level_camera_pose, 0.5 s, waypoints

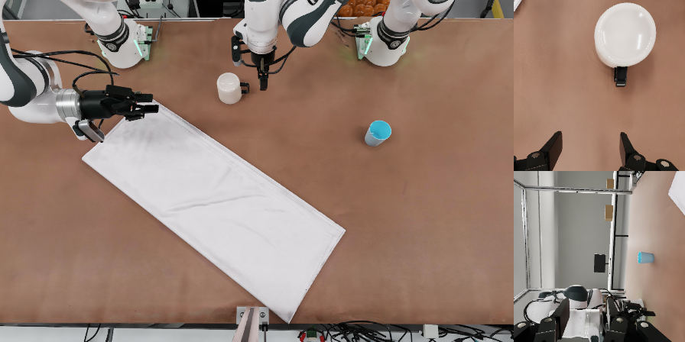R -286 704 426, 100 0 2, 0 100 -4, 45. L 10 904 638, 0 100 -1, -5 1 100, 65. Camera 1047, -1 95 32, 100 1 0
R429676356600500502500600496045 L502726409500600499495501600065

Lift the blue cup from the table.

L555719390500600500497500600089
